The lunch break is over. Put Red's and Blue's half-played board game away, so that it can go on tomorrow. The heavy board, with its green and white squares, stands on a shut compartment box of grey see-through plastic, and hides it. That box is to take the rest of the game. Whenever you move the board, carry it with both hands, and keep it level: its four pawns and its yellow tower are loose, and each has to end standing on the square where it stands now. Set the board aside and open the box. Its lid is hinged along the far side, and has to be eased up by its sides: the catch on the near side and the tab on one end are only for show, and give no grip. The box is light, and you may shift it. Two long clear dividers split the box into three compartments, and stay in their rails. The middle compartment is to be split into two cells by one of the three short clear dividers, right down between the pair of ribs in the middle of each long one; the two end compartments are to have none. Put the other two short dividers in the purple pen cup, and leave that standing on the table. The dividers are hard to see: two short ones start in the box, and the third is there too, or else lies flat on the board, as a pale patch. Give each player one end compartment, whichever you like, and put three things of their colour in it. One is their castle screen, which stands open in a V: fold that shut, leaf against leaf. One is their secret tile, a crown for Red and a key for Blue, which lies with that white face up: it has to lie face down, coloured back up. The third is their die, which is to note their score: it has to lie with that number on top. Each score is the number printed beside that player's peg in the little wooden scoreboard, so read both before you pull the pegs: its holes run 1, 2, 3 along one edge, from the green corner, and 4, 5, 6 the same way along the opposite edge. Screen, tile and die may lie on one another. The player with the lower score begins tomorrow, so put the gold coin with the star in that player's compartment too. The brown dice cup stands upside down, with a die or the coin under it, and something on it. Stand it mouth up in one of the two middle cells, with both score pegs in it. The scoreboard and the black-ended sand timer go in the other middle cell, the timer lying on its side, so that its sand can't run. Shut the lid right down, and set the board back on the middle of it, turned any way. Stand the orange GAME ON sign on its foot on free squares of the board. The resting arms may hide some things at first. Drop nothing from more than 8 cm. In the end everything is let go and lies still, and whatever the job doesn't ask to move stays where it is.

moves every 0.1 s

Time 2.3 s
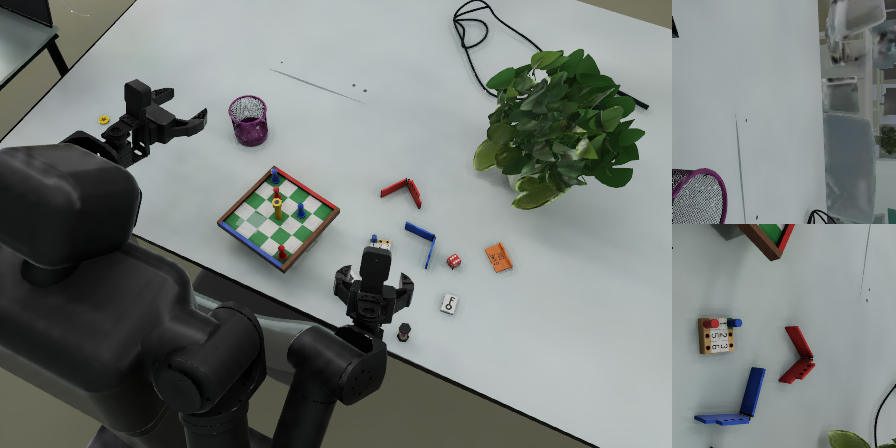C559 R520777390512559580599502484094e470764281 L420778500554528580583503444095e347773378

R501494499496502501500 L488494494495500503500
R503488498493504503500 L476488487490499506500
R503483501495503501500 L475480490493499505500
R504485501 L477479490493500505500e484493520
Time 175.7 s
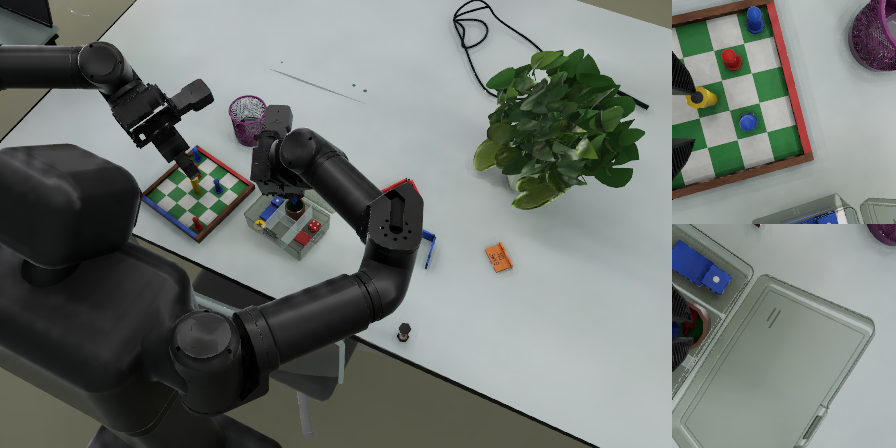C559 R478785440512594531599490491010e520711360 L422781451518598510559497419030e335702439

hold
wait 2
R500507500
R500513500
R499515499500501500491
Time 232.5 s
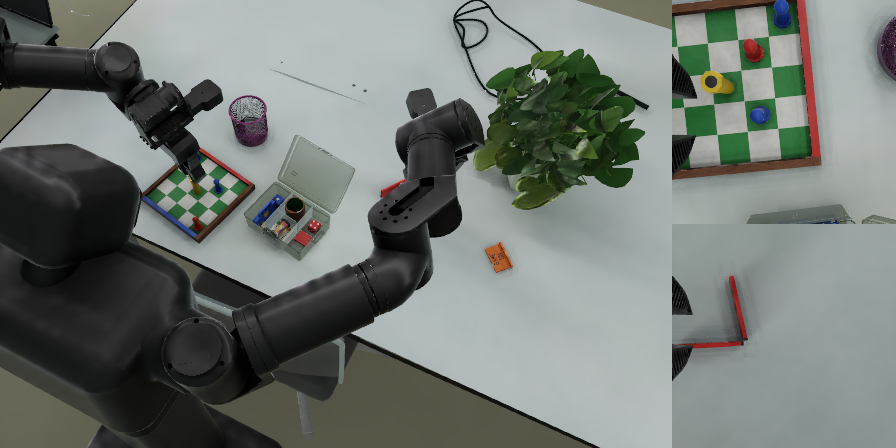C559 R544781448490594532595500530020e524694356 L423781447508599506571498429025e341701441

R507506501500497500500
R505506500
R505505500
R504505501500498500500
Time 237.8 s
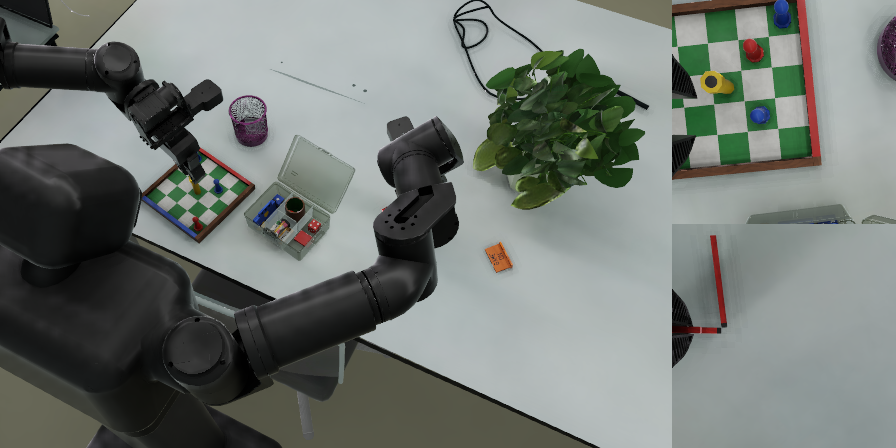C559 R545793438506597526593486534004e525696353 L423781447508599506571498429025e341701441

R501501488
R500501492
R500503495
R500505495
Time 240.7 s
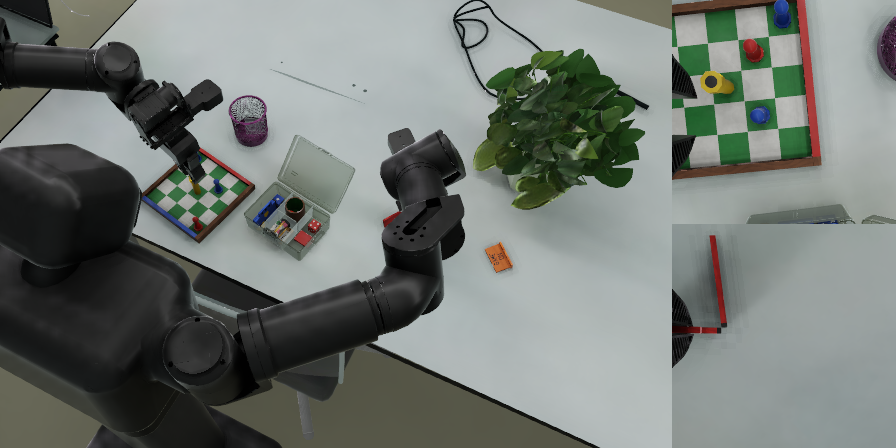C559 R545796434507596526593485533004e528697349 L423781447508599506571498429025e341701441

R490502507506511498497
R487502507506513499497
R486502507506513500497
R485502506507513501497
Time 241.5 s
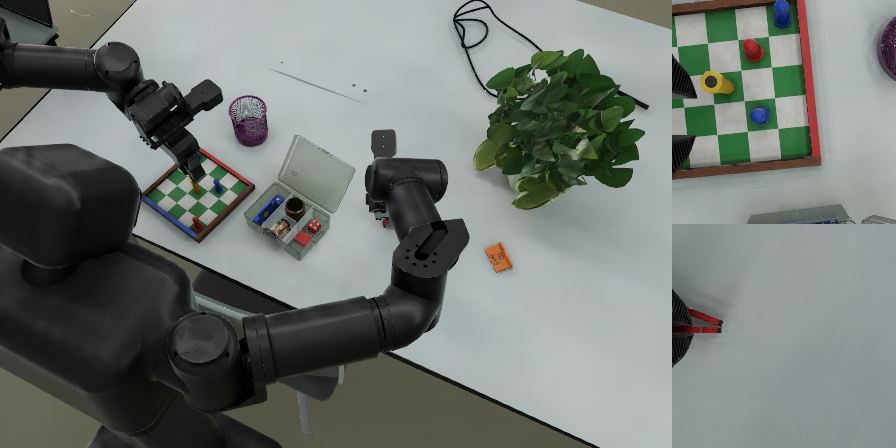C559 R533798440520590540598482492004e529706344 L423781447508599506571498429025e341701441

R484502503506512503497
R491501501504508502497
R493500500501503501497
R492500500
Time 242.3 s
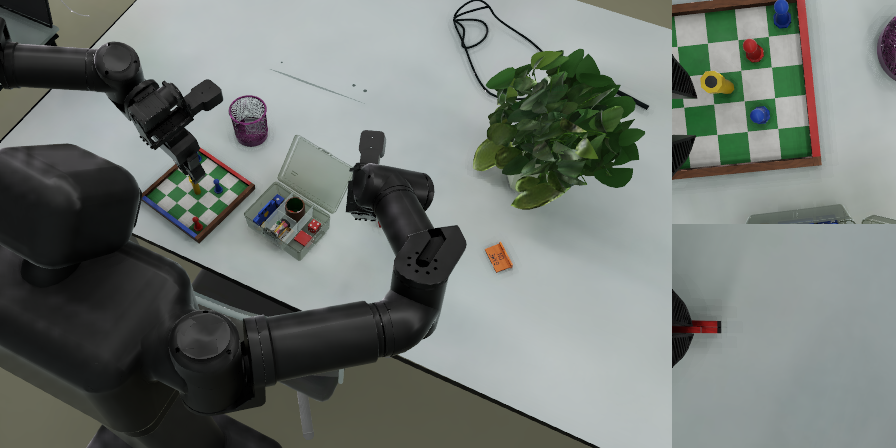C559 R527798441522588542597484481004e529709344 L423781447508599506571498429025e341701441

R491499502
R491499502
R493499501
R496499501
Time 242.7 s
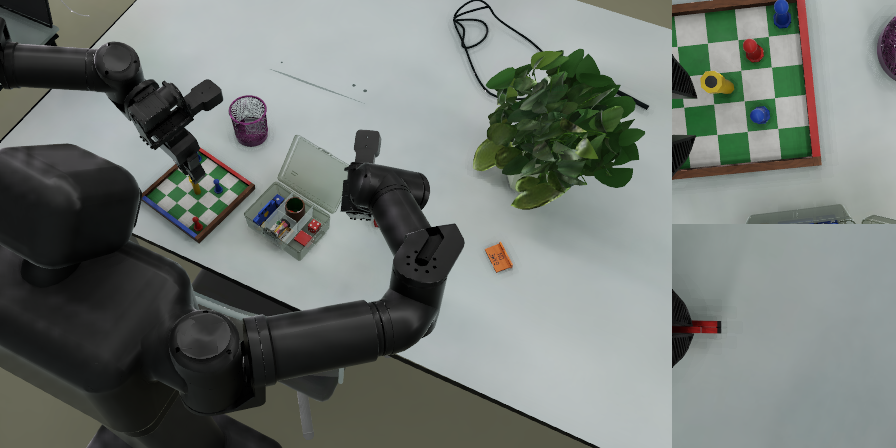C559 R524798441522588541597484482004e529709344 L423781447508599506571498429025e341701441

R498499501
hold
R500500500
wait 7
R496479498500502501497
R492458497499504502497
R491442501501507502497
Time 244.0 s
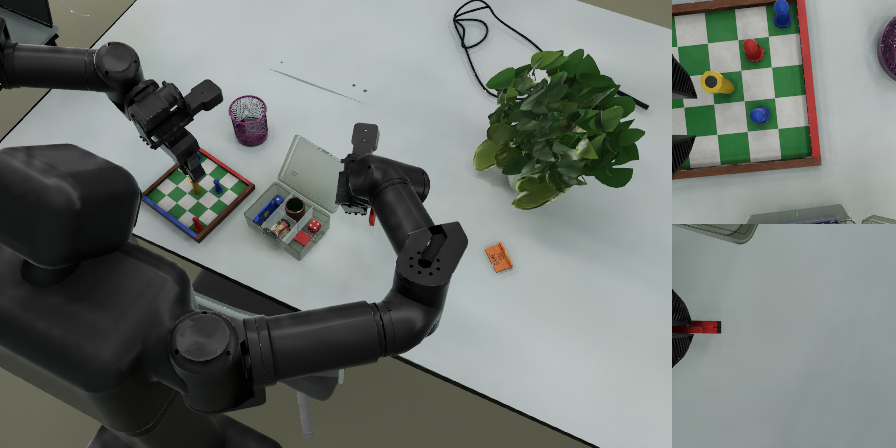C559 R521789439521590538597487478004e529706343 L423781447508599506571498429025e341701441

R488442500502509502497
R483451495501509503497
R479456494501509503497
R474471491501508503497
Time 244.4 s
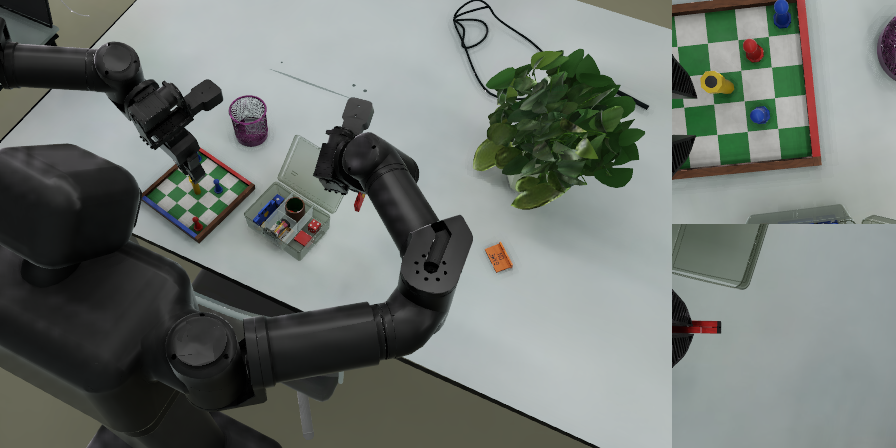C559 R513772435522591535593491465004e531701341 L423781447508599506571498429025e341701441

R470483489501507503497
R474491489500506502497
R473495489500506502497
R470498488501506502497e500495501
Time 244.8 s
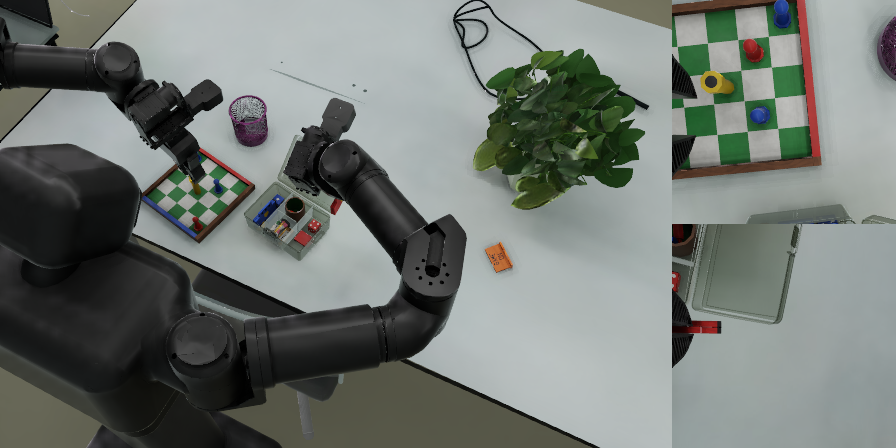C559 R501769430522592532589494455004e531701340 L423781447508599506571498429025e341701441

R469499487500505503497e499494502
R472506488500506502497
R475512490500507502497
R476516488499505502497
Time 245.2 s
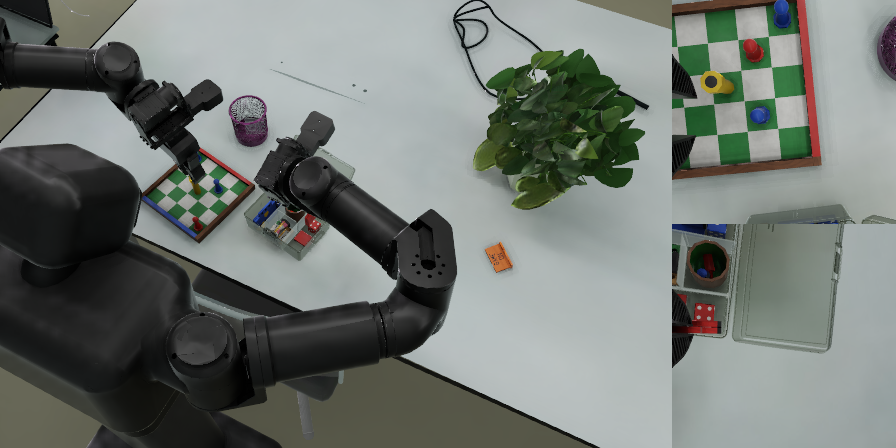C559 R490773425522593530585497447004e530702342 L423781447508599506571498429025e341701441

R484514493500504502497e498499507
R489514496500503501497e498495507
R494511498500503500497
R495509499
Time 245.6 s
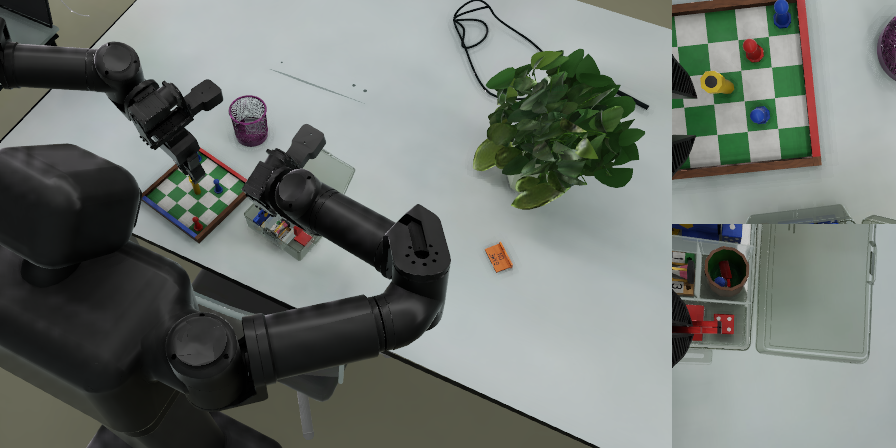C559 R485779423521594528582498443004e529703345 L423781447508599506571498429025e341701441

R496507499501502501497
R497505499
R497504500500501500497e498491505
R497504501500502500497e498489507
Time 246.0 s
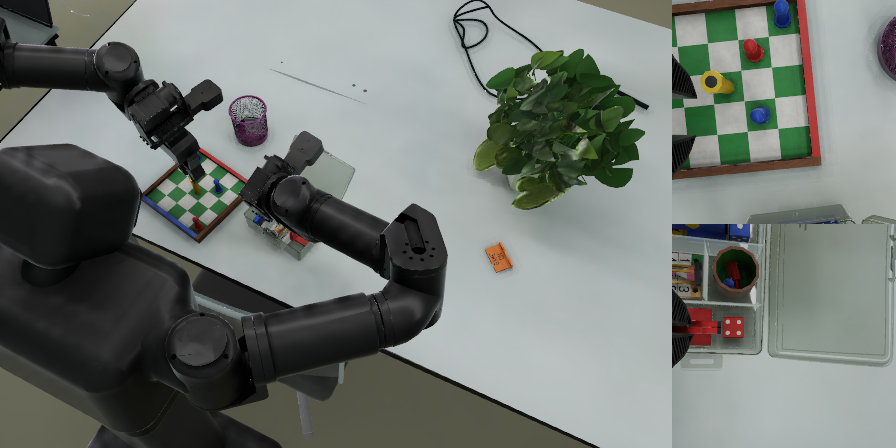C559 R483782422521594527581499441004e529703346 L423781447508599506571498429025e341701441

R499501501
R499503500
R499502501501501501497
hold
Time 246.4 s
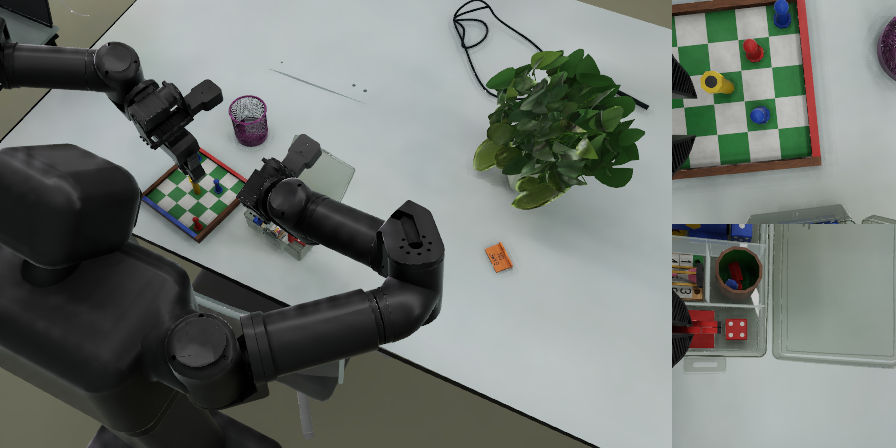C559 R482784421520594527580500441004e528702347 L423781447508599506571498429025e341701441

R501498502e499494502
R501497502e499493502
R502497503
R501498503
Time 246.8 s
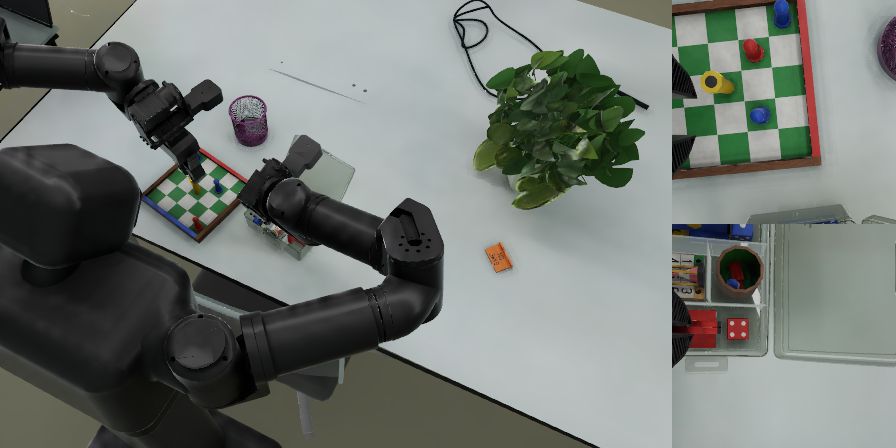C559 R482784421520594527580500440004e528701347 L423781447508599506571498429025e341701441

R501497503
R501497503
R502497503
R502497503
R502497503
R502497503
R502497503
R501498502
R501499501
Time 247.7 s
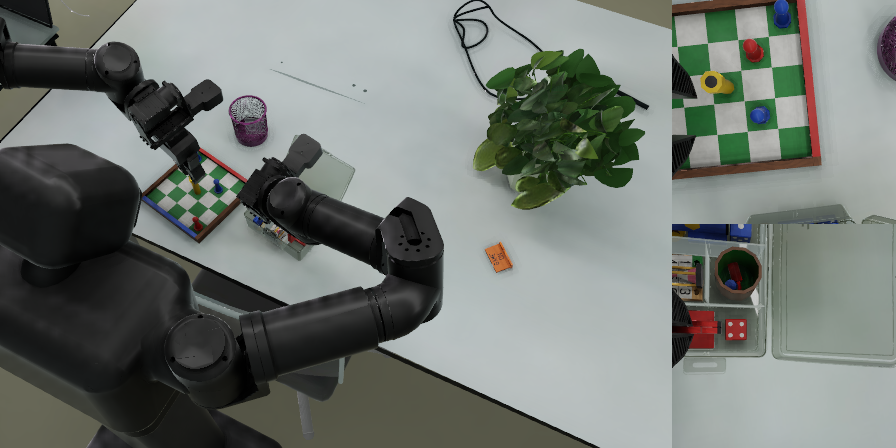C559 R482783421520594527580500440004e528701347 L423781447508599506571498429025e341701441

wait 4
R500509501
R500518501
R500522498
R500514498
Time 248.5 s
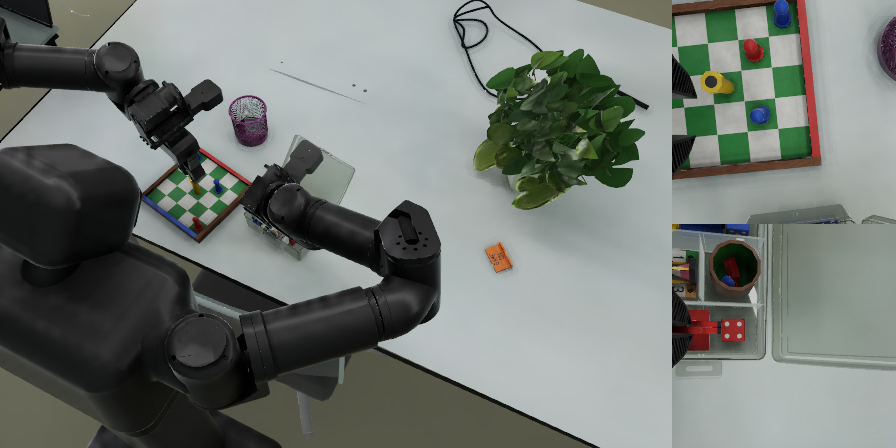C559 R483789422520594528580500440004e528703348 L423781447508599506571498429025e341701441

R500511499
R500511499e497498506
R500512498e497497506
R501508499
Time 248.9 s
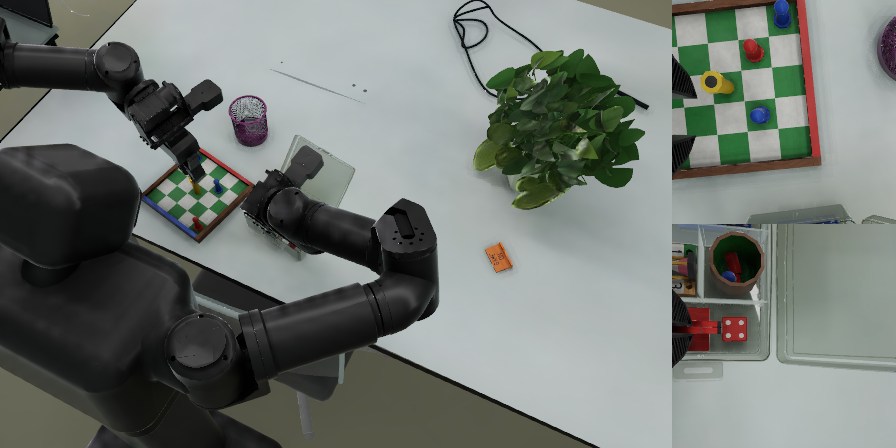C559 R483793422520594528580500440004e527703349 L423781447508599506571498429025e341701441

R500507500
R499507500
R499508499
R500509498
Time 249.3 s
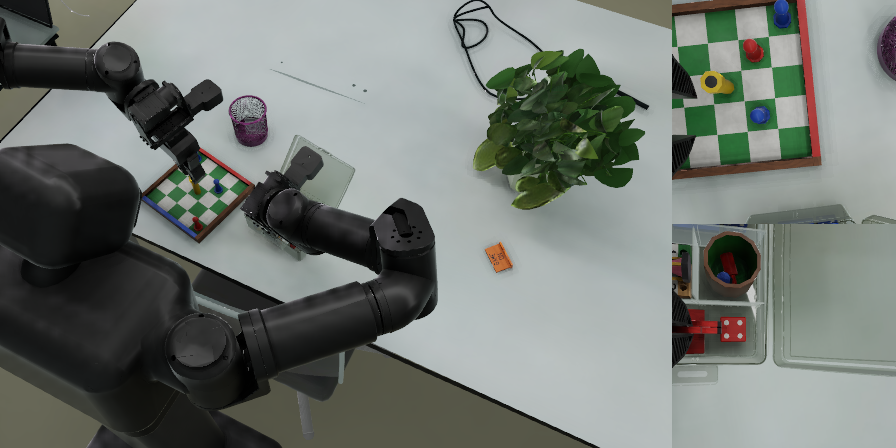C559 R483794423521594529580501440004e527704350 L423781447508599506571498429025e341701441

R500509496
R500508495
R500508494
R500508494
R500507494
R500507494
R500507494
R500507494
R500507494
R501501495
R501496496
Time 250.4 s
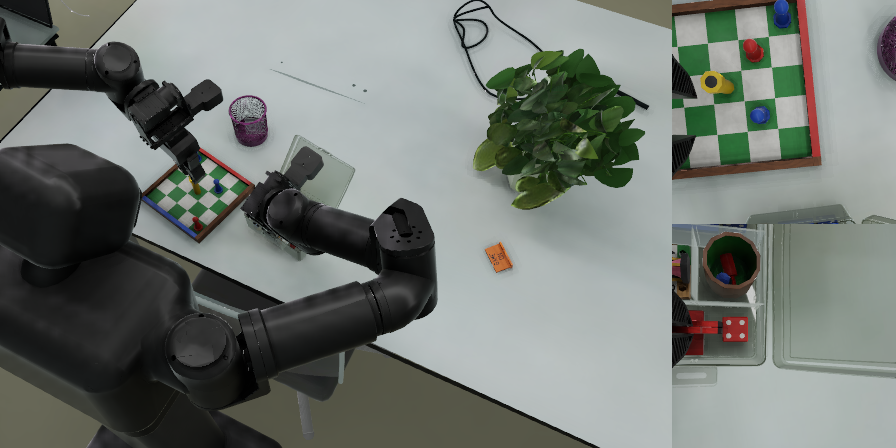C559 R483794423520594528580501440004e527704350 L423781447508599506571498429025e341701441

R500496496
R498497498
R499502498
R500505499
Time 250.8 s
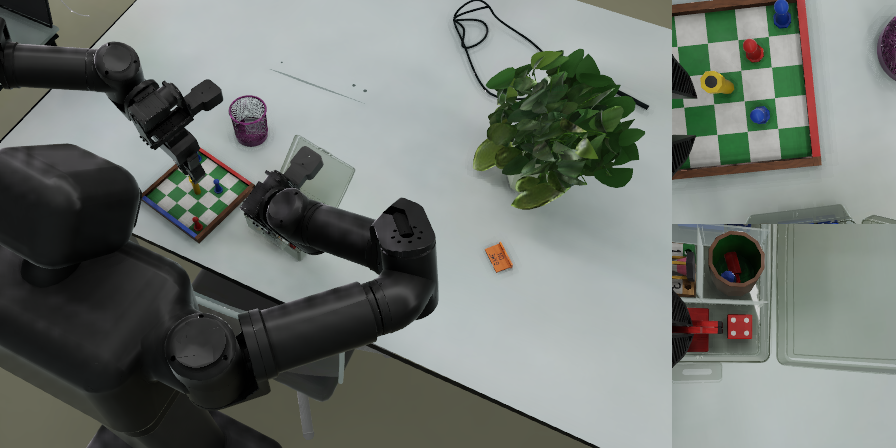C559 R483793422520594528580500440004e527703350 L423781447508599506571498429025e341701441

R500507499
R499508498
R500507499
R500505499
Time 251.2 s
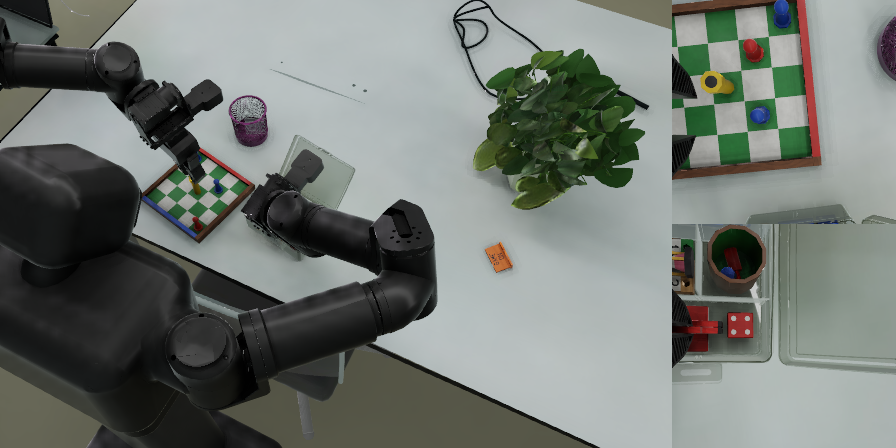C559 R483795422520594528580500440004e527704350 L423781447508599506571498429025e341701441

R500502499
R499501499
R499501499
R499501499
R499501499
R499501499
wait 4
R500501499500500499514 L506503495502503498475
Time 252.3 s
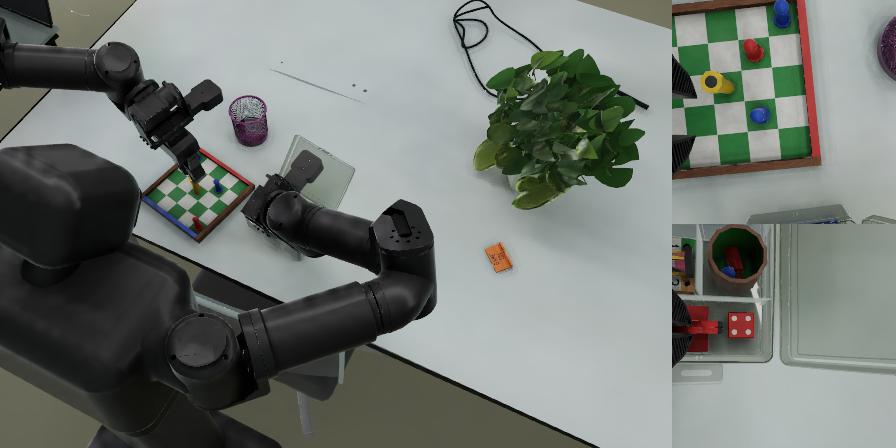C559 R483796422521594528580500440005e526704350 L424781448509599506570498429021e341701441

R500500499500500499506 L511505490503506495475
R500487500 L514506484502508495483
R500472501 L514507485502508495500
R500462504503494500500 L513506486502507496500
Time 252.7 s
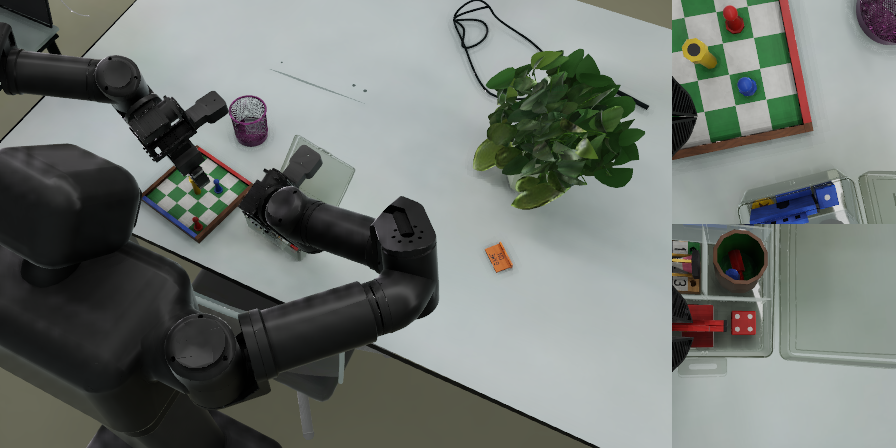C559 R482790421521594527581499441009e527701349 L429784443516598509562497422000e341703441

R500461504504488500500 L511505487502506497500
R501462503504488500500 L511504488502505496500
R501461505504487500500 L511505488502505496500
R501461506504486500500 L510505488502506496500
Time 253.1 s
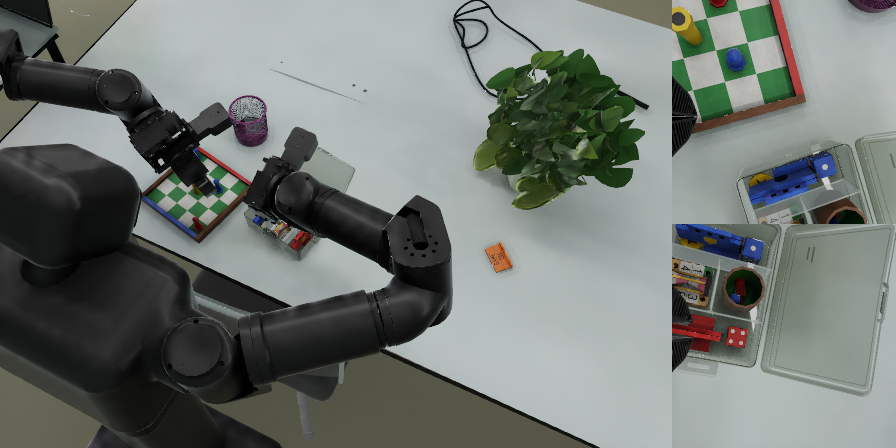C559 R482775421515593534591501458009e530693342 L433785439522597512556497417000e342705441

R503465507505488500500 L509504489501505497500
R508472517505487500500 L511505488501506497500
R512478527505484500500e498482499 L514506487502507496500
R512484523504490499500e498486501 L509504489501505497500
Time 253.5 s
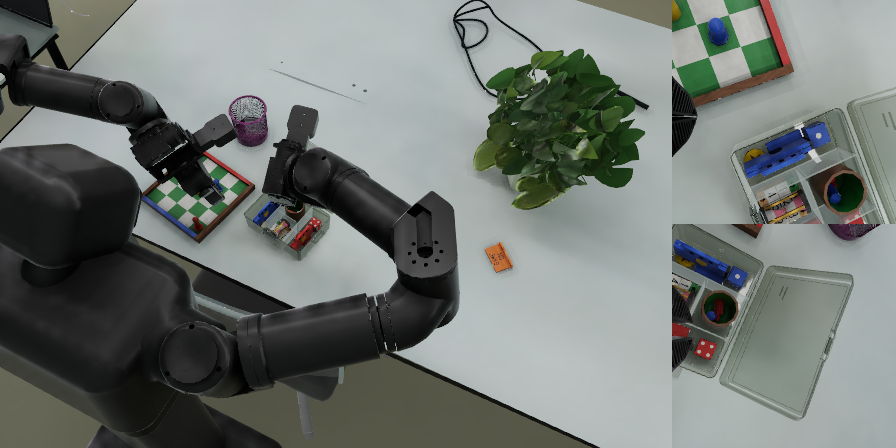C559 R485765428506590542597504477009e530687339 L438787435528595512549496413000e343707441

R514493522503492499500 L507503490501504497500
R513499528503488500500 L509504491502505497500
R518497533503489499500 L510505488501505497500
R517497534503489499500 L510505488501505497500e503511499
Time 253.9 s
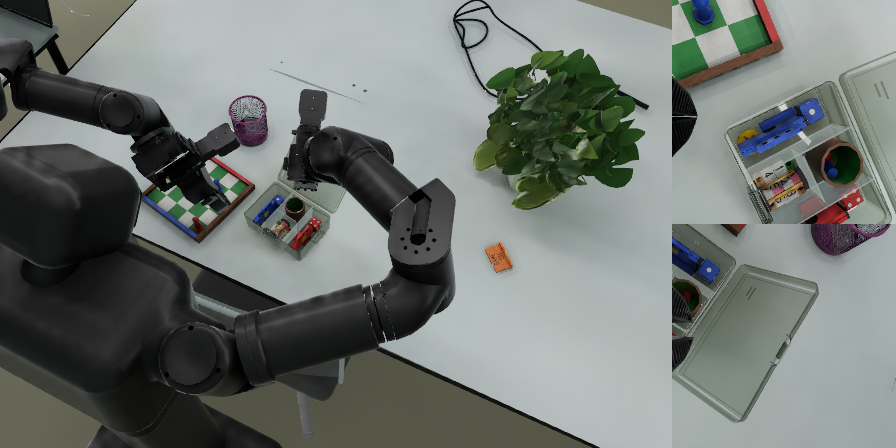C559 R489765439499589546600504494009e528685344 L441789432533594513544497410000e344709441

R517497535503488499500 L510504488502505496500e502512499
R518497533503489500500 L510504488502505496500
R517498533503489500500 L510504487501506497500
R517498533503488499500 L510505488501506497500
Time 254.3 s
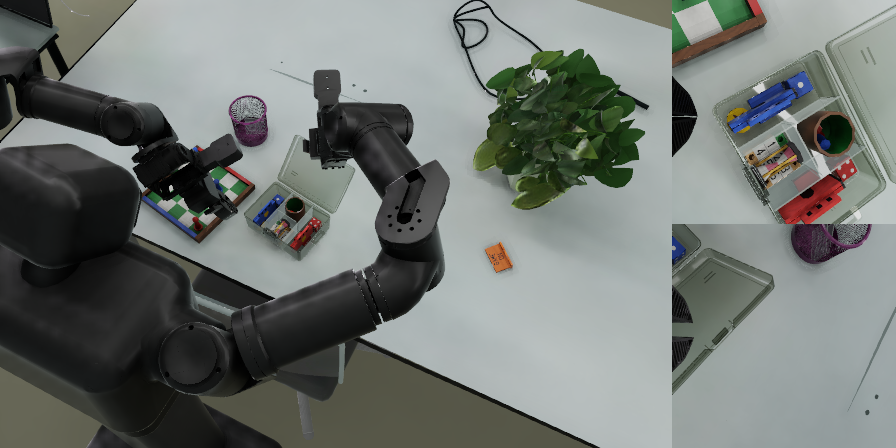C559 R496764453491586549599503513009e525684351 L445790429538591513537498407000e345712441

R516498533503488500500 L510505489502505497500
R517498533503489500500 L510505488502505497500
R516500530503490500500 L509505487501505497500
R514501526503491500500 L507505489501505497500
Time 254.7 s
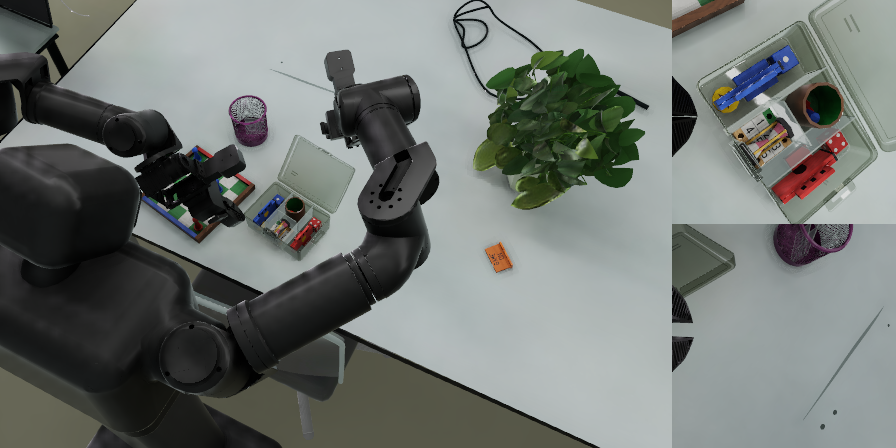C559 R501763466482584551595502531009e521684359 L449792425543589513531499405000e347715440

R512501519502493499500 L505504492500504498500
R508508511501494499500 L505503492500503499500
R504512506501494500500 L505503493501503498500
R503514502501495500500 L504503494
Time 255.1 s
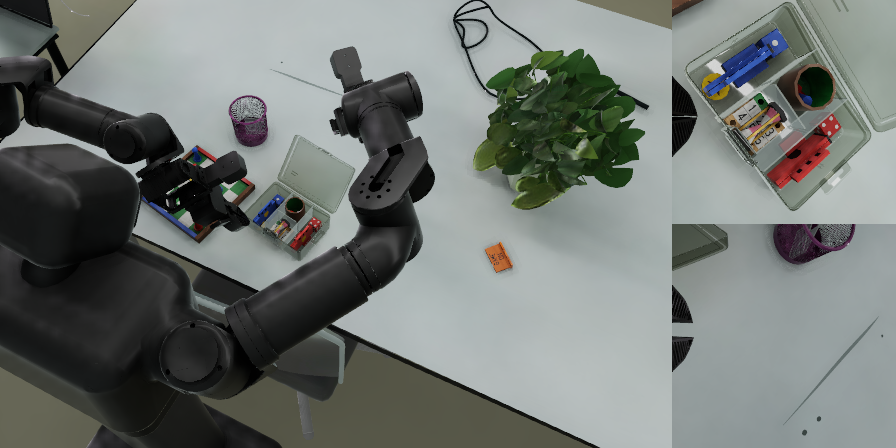C559 R503767471477583551592500540009e518686362 L451792423546588512527499404000e348716440

R503511502501496500500 L503503494500502499500
R502508502501497500500 L503502495
R502507502501497500500 L502503495
R501506501 L502502495500502499500
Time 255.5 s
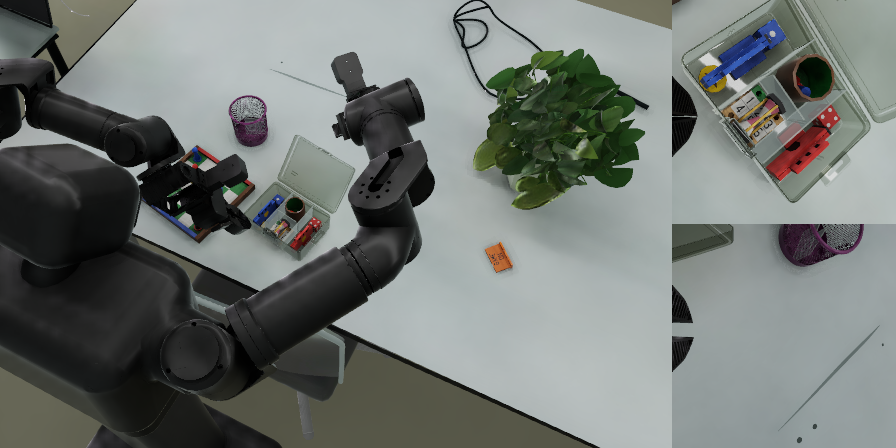C559 R504770472475582551590500545009e518688363 L452793422548587512525500403000e348716440

R502507501500498500500 L502502496
R501506502500497500500 L502502496
R502505501 L501502497501501500500
R502502500 L501501498
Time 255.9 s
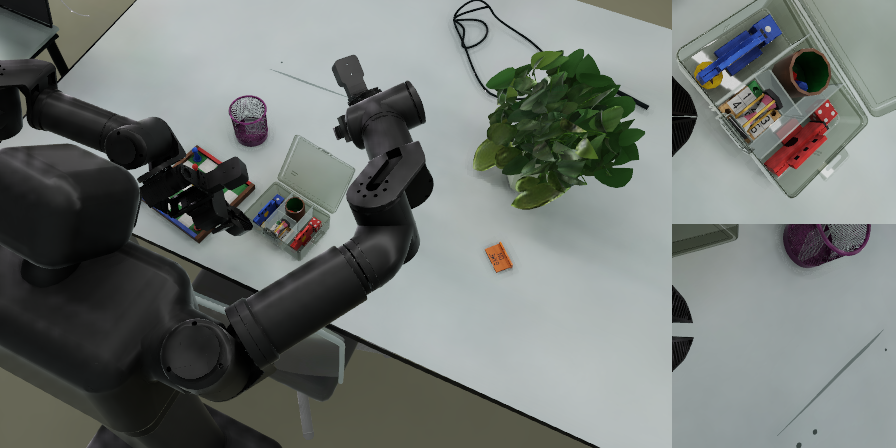C559 R504772472473582550588500547009e518690364 L453793422548587512524500403000e349717440

L500501498
L500501497
L500501498
L500501498
L500501498
L500501498
L500501498
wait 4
R496512495500499500492 L503514503
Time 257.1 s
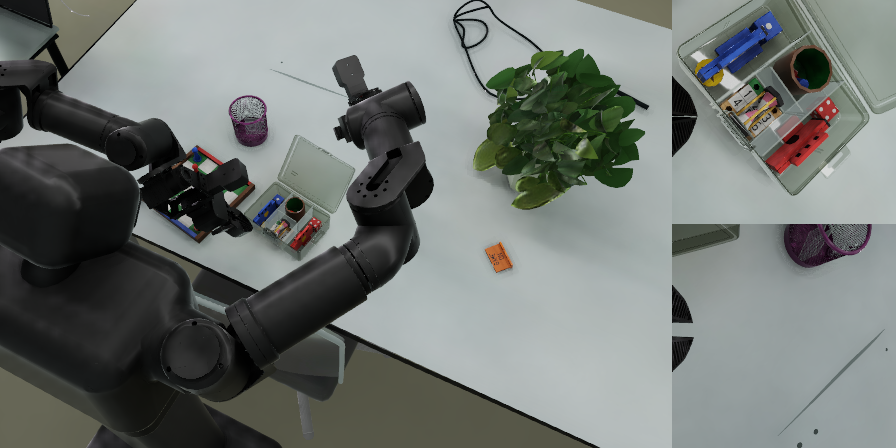C559 R504772472473582551588499547007e518690363 L453794421549586512523501403000e349718440

R492525491500499500492 L506529507
R491528488 L503529507
R486509482 L500515504
R482490477 L500503502
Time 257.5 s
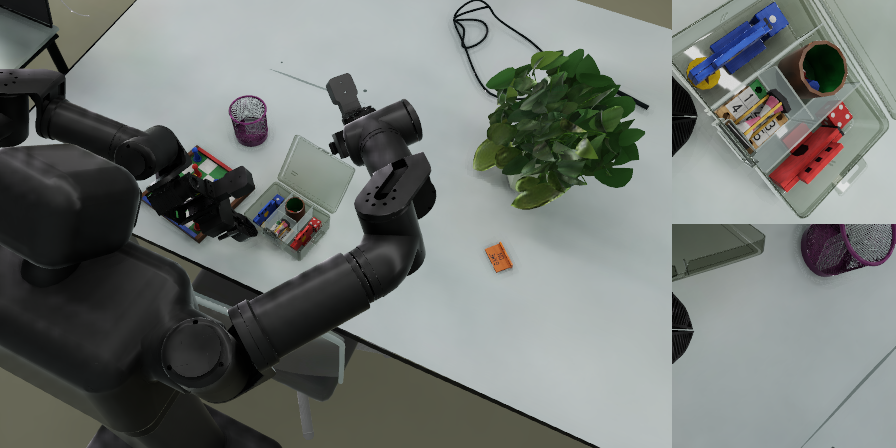C559 R501778466474582550588499547000e521692360 L455802423548587512523501403000e351721439

R486489485
R483490483
R480489476
R483493480
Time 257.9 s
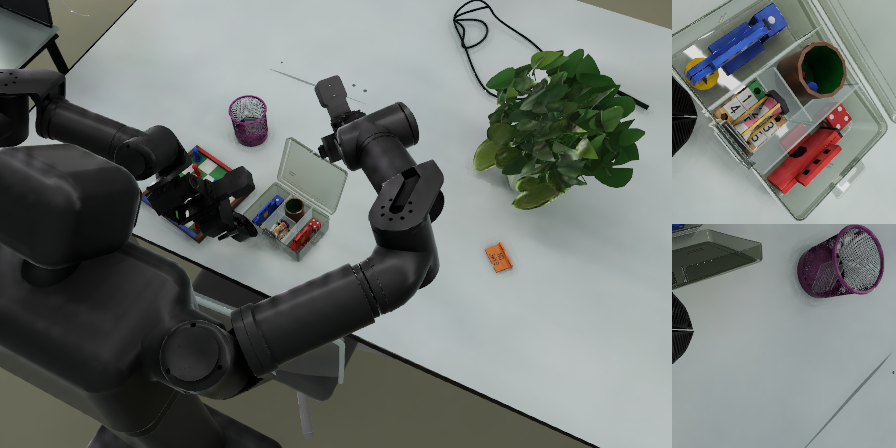C559 R495772460474582552588499547000e525688353 L455802423548587512523501403000e351721439

R481498478
R479497473
R484495480
R484495481
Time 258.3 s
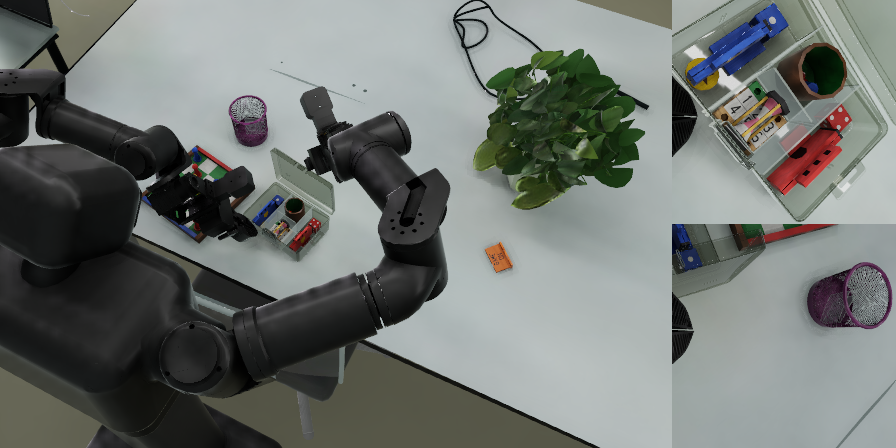C559 R489771451473582550588500547000e527687348 L455802423548587512523500403000e351721439

R481496476
R484498481
R483501481
R481504475
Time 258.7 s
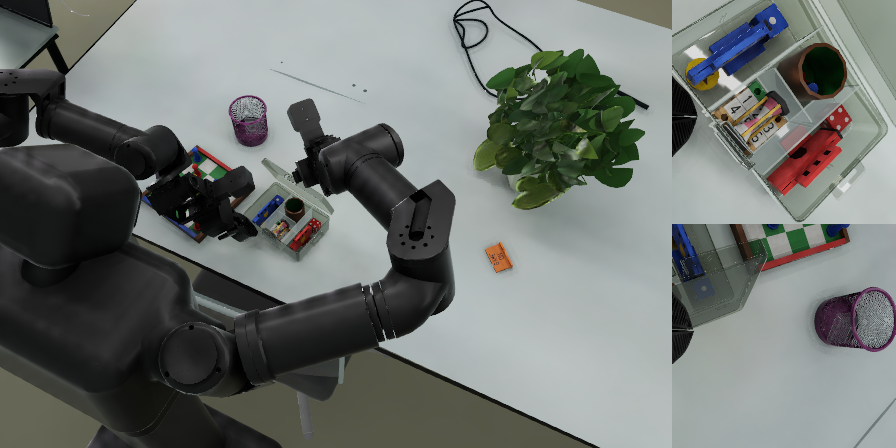C559 R483771442474582551588499547000e529687343 L455802423548587512523500403000e351721439

R483504481
R484508482
R482513477
R485512480
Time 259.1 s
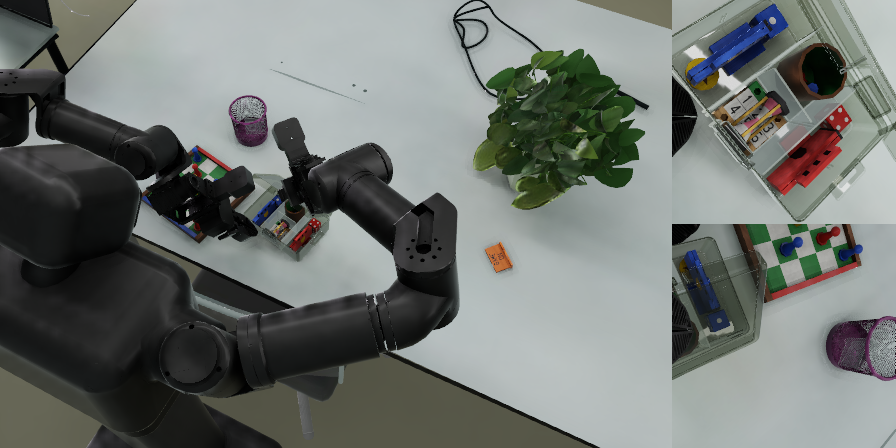C559 R477774435473582551588499548000e531688339 L455802423548587512523500403000e350721439

R487516482 L493494503
R487520482 L487488507
R487519482 L489490506
R491517488 L491491504
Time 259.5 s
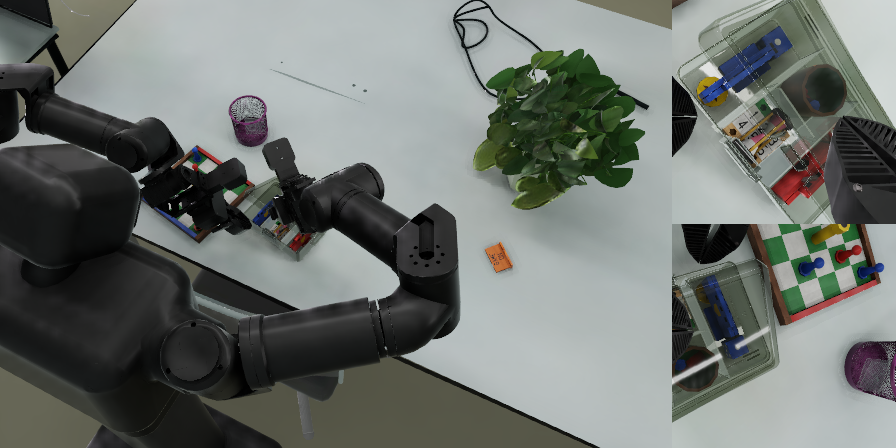C559 R472781429473582551588499548000e531692338 L451799426548587512524501403000e346718439

R493517492 L489491503
R493519489 L490491504
R494513492 L493494502
R496511494 L493495501
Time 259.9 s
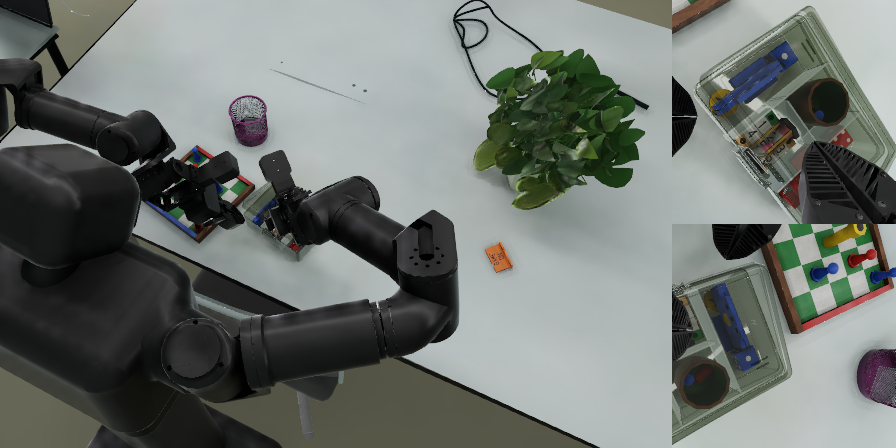C559 R471786426473582551588500548000e532695338 L448796427548587512524501403000e343716439

R497510496 L493494502e490500498
R497510496 L494495502
R497508497 L495497500
R497507498 L494498499
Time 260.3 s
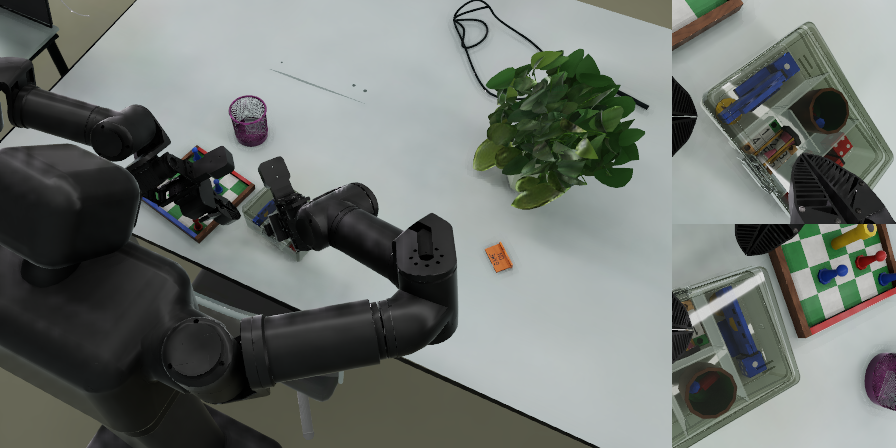C559 R470789425473582550588500548000e532696338 L446794429548587512524501403000e340716439

R498507498 L494497500
R498508498 L495496501
R499507498 L496497500
R499504498 L498499499
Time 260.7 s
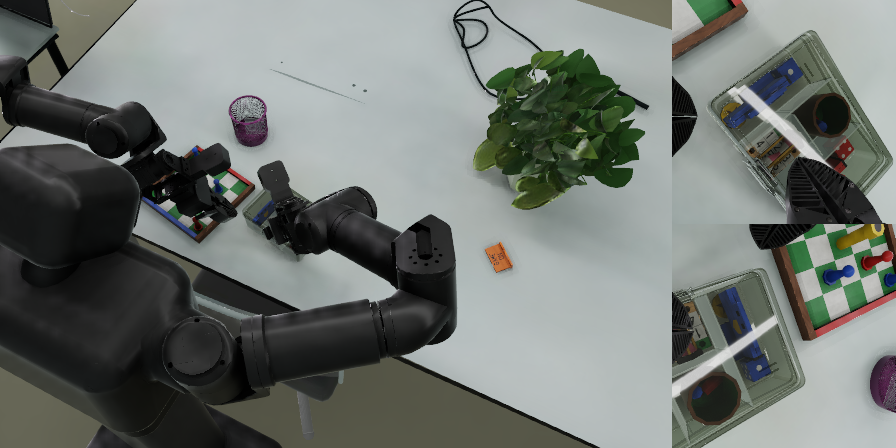C559 R469792425473582550588500548000e531697339 L444793429548587512524501403000e338715439

L499500499
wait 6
R496489501498504500524 L492492505498496502524
R492477503496508500524 L486484512496493505524
R487476510495511500520 L485479520497491505520
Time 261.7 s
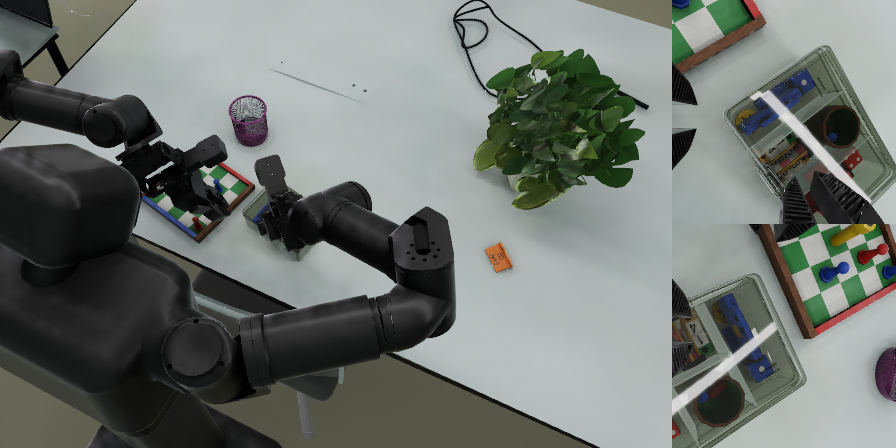C559 R467788424477585548592503539019e530695342 L440789431543589511530497405018e337712439

R485483514494514501508 L485480522498490505508
R484491513492514501500 L483485522497491506500
R485492514492515500500 L482489522497491506500
R484494514493515500500 L481493525498490506500
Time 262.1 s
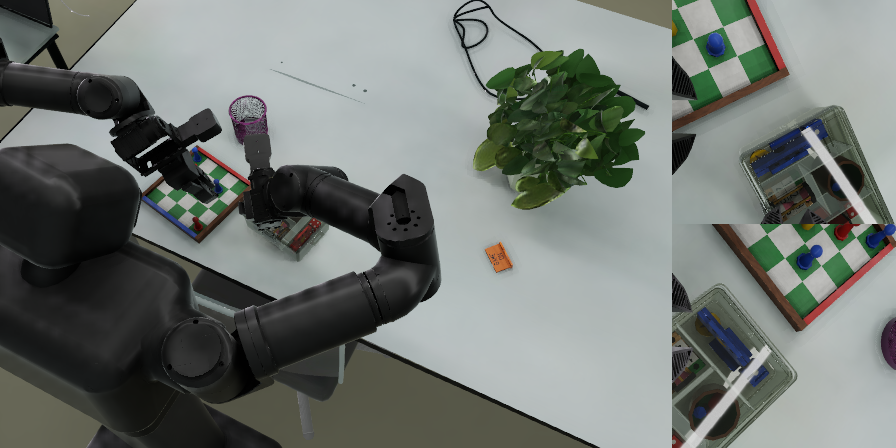C559 R461785428487590540598507518024e525693353 L433783439534593511542496409023e335707439

R483496514493515501500 L479497524497490506500
R483497513492516501500 L478500524496490506500
R483497514492516501500 L477501524497491507500
R482497514493515501500 L477501524497491507500
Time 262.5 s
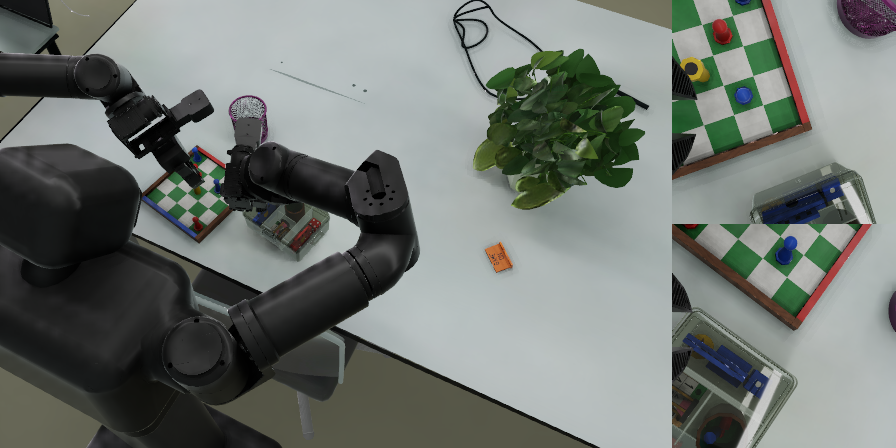C559 R454785432494595531599508493024e518694364 L424783447524597510554495416023e333704439

R483497513493515501500 L478501524497490506500e498500499
R482497512492516501500 L477501525497490506500e498501499
R482497513492516501500 L478501523496490506500
R482499513492515501500 L478503523496490507500
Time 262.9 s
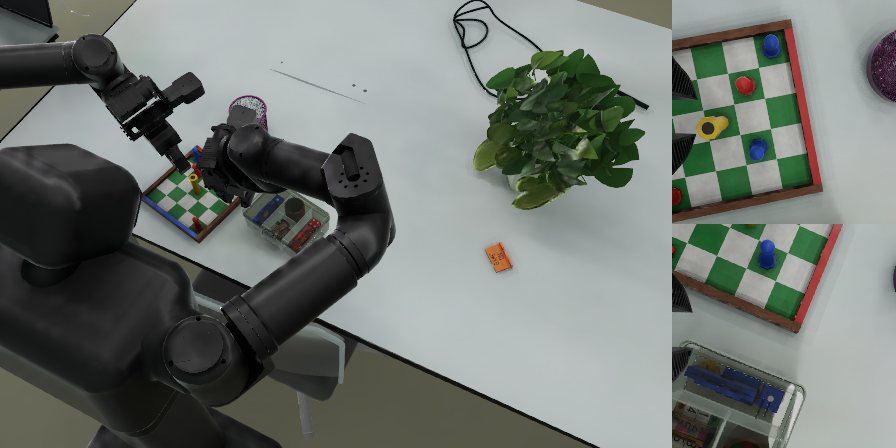C559 R447785435499598518595507470024e510697373 L415783456514599507565496424023e332703439

R484501513492516501500 L478505523496490507500
R486503512493515501500e483522513 L481508519497492506500
R488503510494512501500e486526509 L484509517498493505500
R488504507495510502500 L488509513498494504500
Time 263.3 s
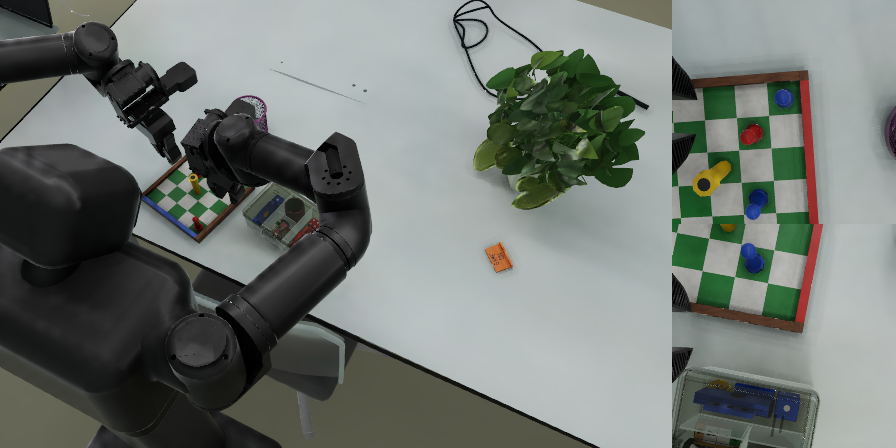C559 R442787438501600508587503452024e503704378 L408786463506600503573498432023e334703439

R492500505498506501500 L493506508499497503500
R495500505499505501500 L494505505499497502500
R495500505498505501500e494516501 L494505505499497502500
R495501504497505501500e493519501 L493506507499497503500
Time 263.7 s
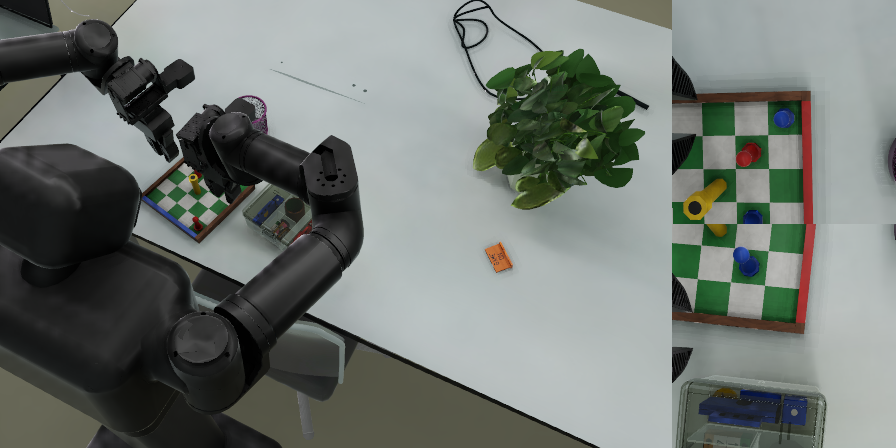C559 R441788440501600504584501445024e500708380 L405787466503600502576499435023e335703439

R493501504498505502500 L494506505499498502500
R495499504499504501500 L495505504499498502500
R496499504499503500500 L495505504499498502500
R497500504499504500500 L495505503499498502500
